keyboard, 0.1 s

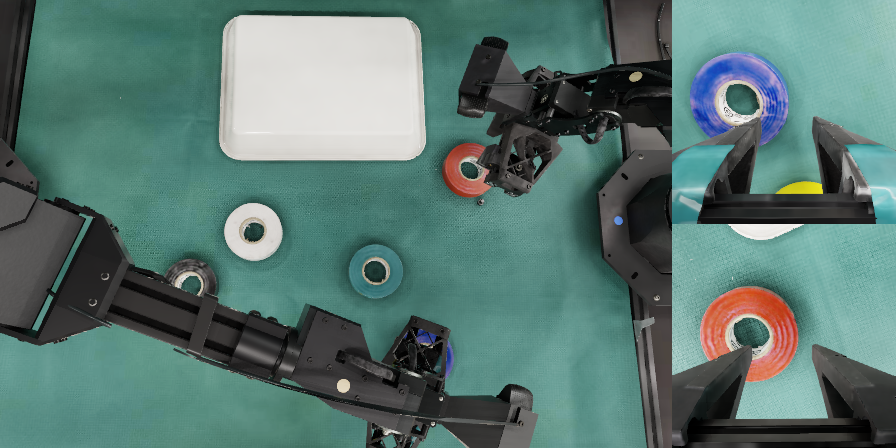R 228 629 229, -24 97 10, 37 -1 93, 37. L 113 636 -77, 23 97 -6, -35 2 -94, 36. Camera 678, 3 98 19, 100 -3 0

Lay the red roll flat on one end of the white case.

L> d1
